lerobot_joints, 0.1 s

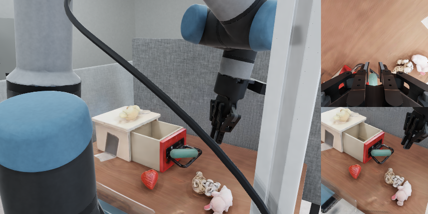R joints -213 -84 126 -121 -87 14, 403 -84 99, -14 15 -98, -73 -68 0, 18. Camera -158 -280 354, 80 52 -30, 55 -84 0
{"j1.pos": -212.6, "j2.pos": -84.0, "j3.pos": 126.1, "j4.pos": -120.7, "j5.pos": -87.0, "j6.pos": 14.3, "grip.pos": 21}

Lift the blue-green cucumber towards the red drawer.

{"j1.pos": -211.7, "j2.pos": -86.7, "j3.pos": 128.9, "j4.pos": -122.1, "j5.pos": -87.1, "j6.pos": 14.5, "grip.pos": 38}
